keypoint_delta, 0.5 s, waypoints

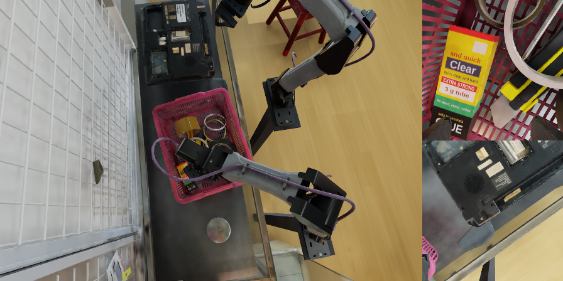R 43 618 569, -43 88 21, 46 1 89, 90. L -47 853 134, -28 96 5, 74 19 65, 50. Camera 928, 0 96 27, 100 0 0

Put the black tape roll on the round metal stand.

R500500500500500500500500500 L570477523445488501537506464
